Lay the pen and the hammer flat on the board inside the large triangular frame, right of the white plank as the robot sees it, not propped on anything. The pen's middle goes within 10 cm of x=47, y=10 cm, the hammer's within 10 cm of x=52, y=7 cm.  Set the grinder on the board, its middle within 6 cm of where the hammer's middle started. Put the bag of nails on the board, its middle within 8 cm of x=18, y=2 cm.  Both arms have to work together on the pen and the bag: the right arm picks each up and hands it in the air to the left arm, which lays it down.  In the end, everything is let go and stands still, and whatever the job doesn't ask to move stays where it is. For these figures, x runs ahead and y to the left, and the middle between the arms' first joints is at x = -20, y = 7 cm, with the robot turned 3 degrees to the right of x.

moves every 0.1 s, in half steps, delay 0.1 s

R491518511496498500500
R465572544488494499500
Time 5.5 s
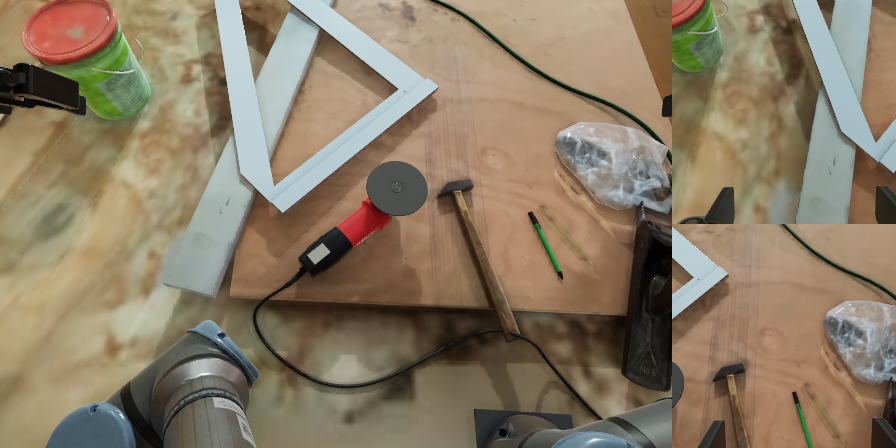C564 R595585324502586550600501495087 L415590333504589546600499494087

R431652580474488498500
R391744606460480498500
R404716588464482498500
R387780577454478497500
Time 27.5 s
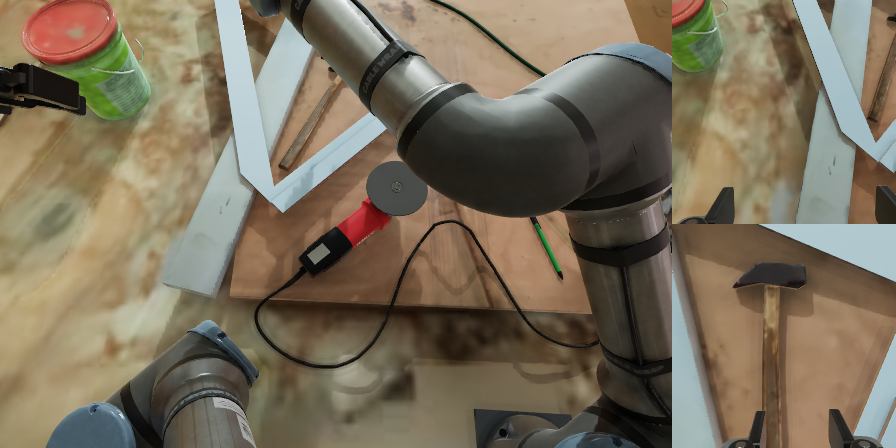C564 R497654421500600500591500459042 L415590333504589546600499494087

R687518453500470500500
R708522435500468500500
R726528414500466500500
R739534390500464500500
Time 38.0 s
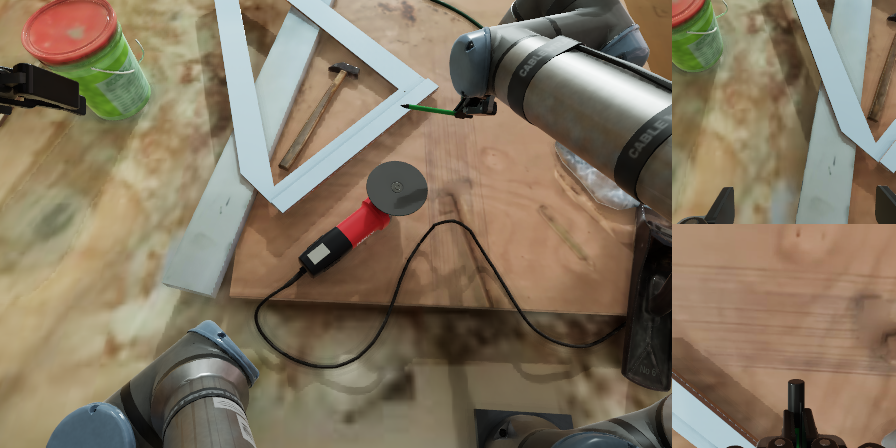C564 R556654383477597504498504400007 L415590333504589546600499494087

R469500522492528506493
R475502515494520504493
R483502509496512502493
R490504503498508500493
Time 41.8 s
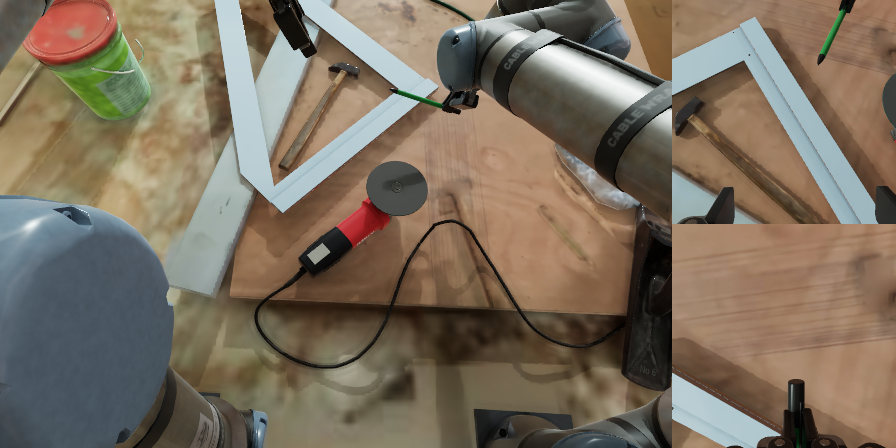C564 R551654386475597505483500401007 L491618390535594508520501402087

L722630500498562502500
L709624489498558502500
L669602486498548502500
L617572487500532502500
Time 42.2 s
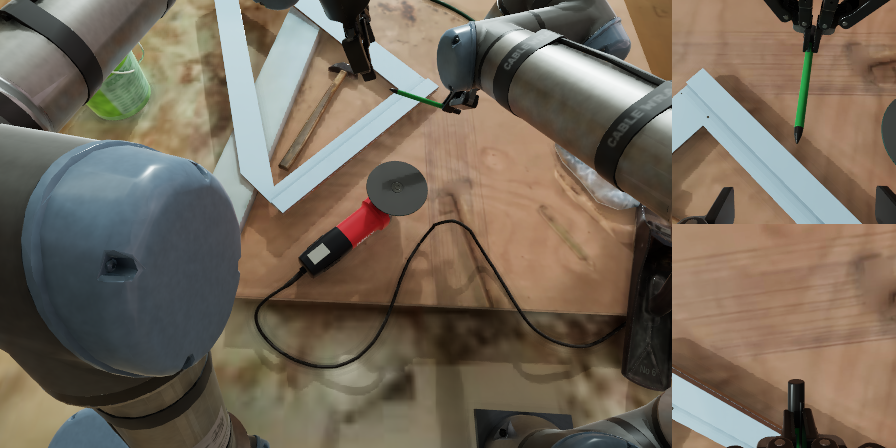C564 R551654386475597505483500401007 L517633391534594498494500400087

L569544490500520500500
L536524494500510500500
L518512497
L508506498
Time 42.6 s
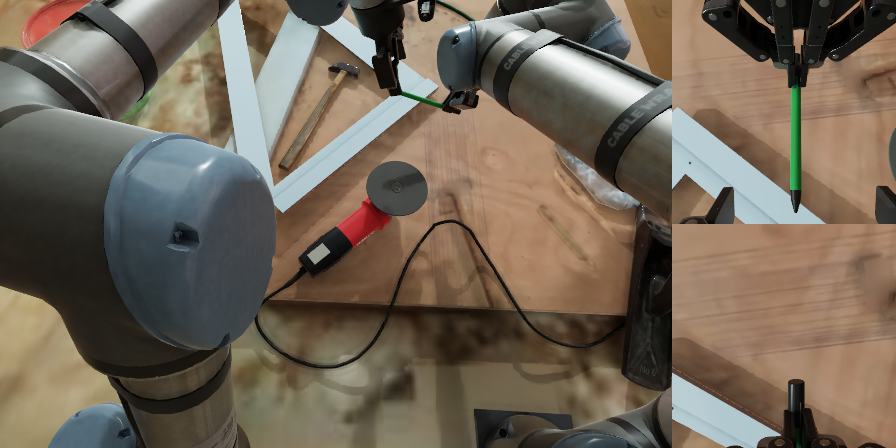C564 R551654386475597505483500401007 L527640390534594494484500401087

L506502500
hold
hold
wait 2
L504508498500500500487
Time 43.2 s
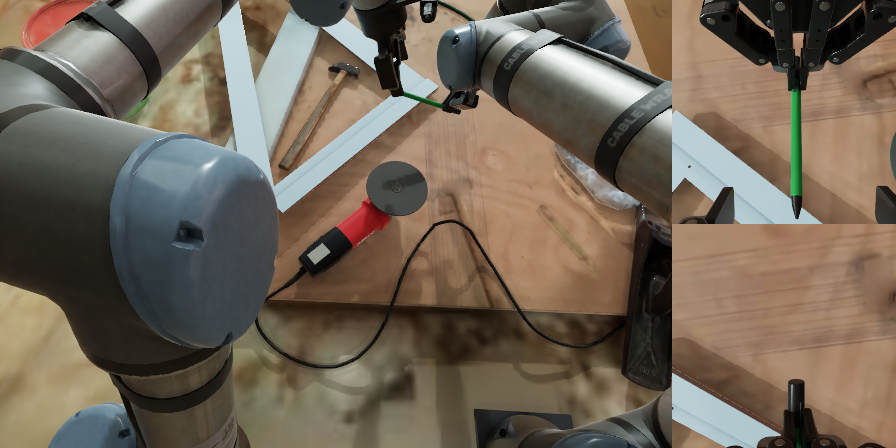C564 R551654386475597505483500401007 L528640390534594494483500401087

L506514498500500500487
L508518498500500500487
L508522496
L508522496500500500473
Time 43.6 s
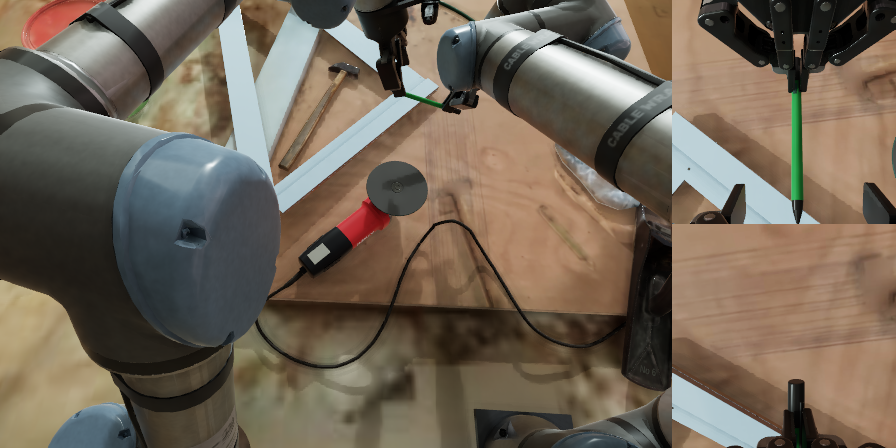C564 R551654386475597505483500401007 L529641390534594494483500401074

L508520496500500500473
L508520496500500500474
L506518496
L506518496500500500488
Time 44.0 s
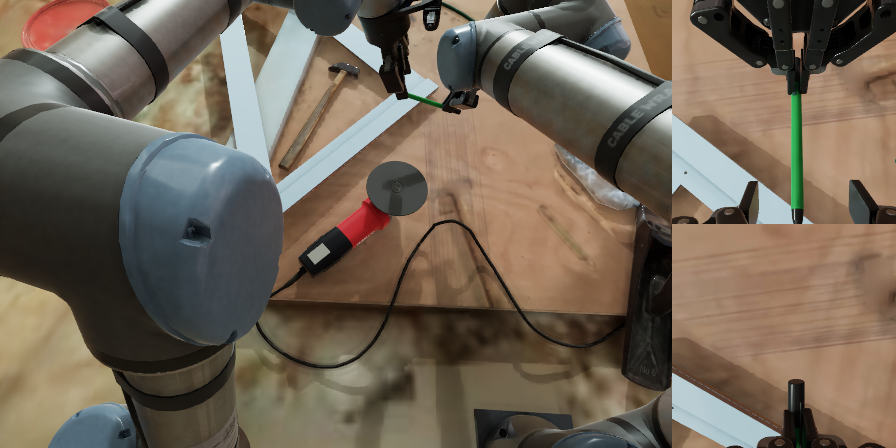C564 R551654386475597505483500401007 L530643389534594494483500401053

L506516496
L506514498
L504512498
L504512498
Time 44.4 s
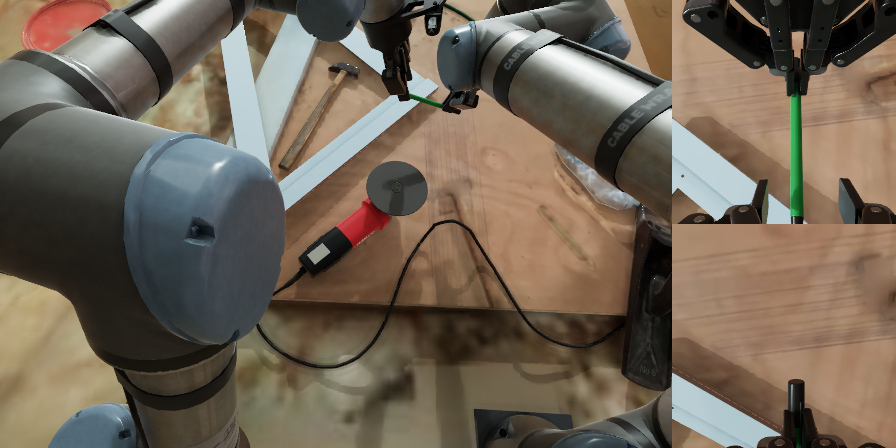C564 R551654386475597505483500401007 L531645389534594494483500402048

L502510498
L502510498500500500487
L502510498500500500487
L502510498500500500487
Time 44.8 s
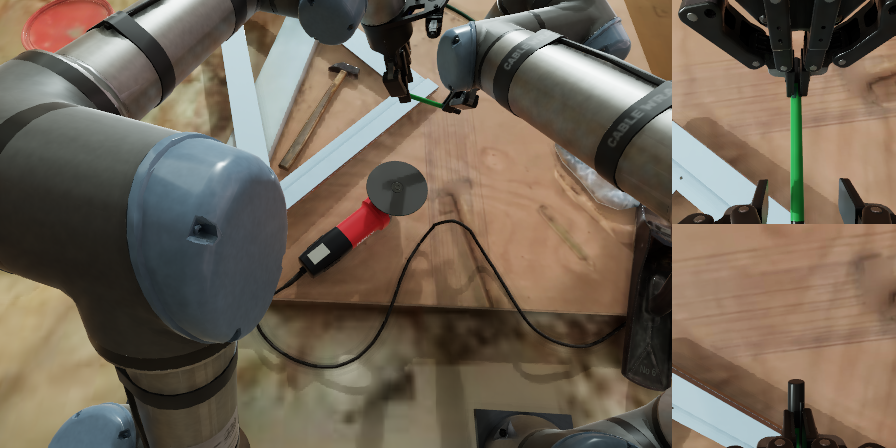C564 R551654386475597505483500401007 L531646389534594494483500402048

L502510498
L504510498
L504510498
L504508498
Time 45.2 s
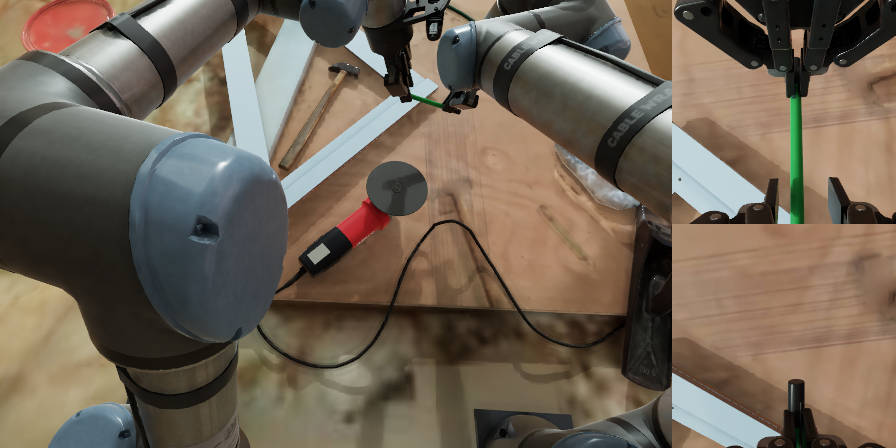C564 R551654386475597505483500401007 L532647389534594494483500402035

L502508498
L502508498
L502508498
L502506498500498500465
